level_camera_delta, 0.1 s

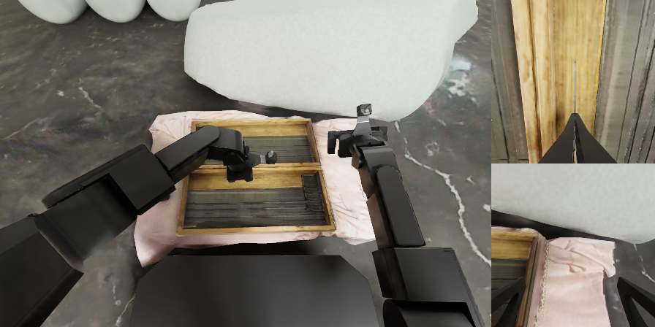R 305 502 399, 10 52 85, 98 -17 -1, 99. L 1 602 304, 19 98 0, 5 -1 -100, 0. Base. Camera 639, 1 86 51, 100 -1 0

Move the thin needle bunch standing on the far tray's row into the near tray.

R500500500 L501509499499500500499 B500500500
